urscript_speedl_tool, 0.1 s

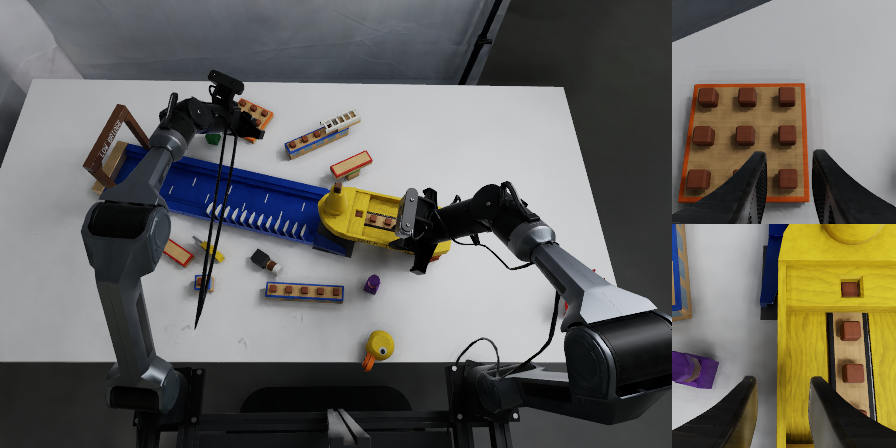R 135 734 278, -54 83 11, 22 1 97, 28. L -190 777 580, 31 77 56, 88 0 -48, 25. Camera 851, 2 92 38, 100 -2 0

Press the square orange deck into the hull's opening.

speedl(in_tool([0.000, 0.000, 0.000, 0.00, 0.00, 0.00]), a=5) # right
rq_move(184) # right
speedl(in_tool([0.002, 0.004, 0.036, 0.00, 0.00, 0.00]), a=5) # left
rq_move(191) # left
